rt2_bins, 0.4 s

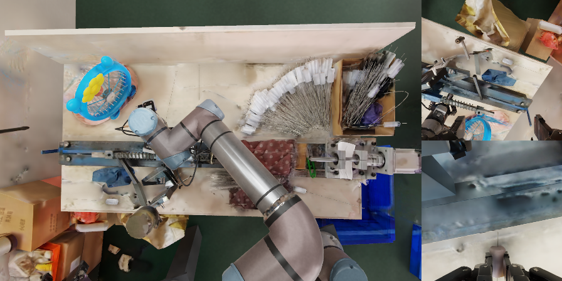R 651 114 24, -1 6 -100, 53 85 5, 15. L 372 356 416, 45 -1 -89, 0 100 -1, 87. Camera 533 -90 965, 1 4 -100, -34 -94 -5

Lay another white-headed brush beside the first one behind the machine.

0 118 77 181 124 129 139 253 128 128 128 128 128 128 1
